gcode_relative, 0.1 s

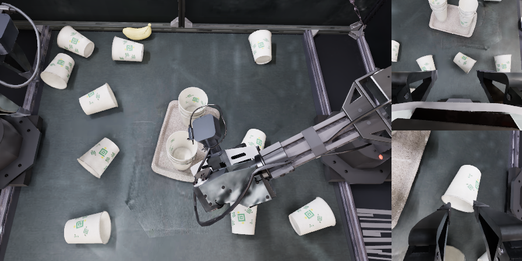R -38 -130 101, 59 -39 -71, 12 -83 55, 29. L 14 272 279, 0 -48 -88, -100 -2 1, 63. Camera -244 0 711, 40 -5 -92, -2 -100 5

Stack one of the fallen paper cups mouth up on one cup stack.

T1 G91 G1 X-3.1 Y-5.1 Z-3.7 A-1.2 B-1.1 C-1.2 S29.4
